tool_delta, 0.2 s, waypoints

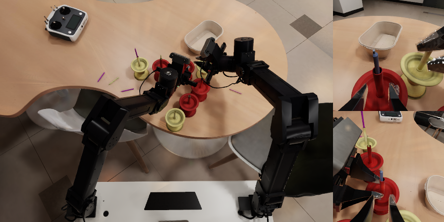R 113 756 550, -80 43 42, 44 -5 90, 19. L 60 816 565, 43 33 84, 89 0 -46, 27. Camera 902, -1 91 41, 100 1 0

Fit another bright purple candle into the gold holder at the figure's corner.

R495511479490506503501 L509500492500502495501
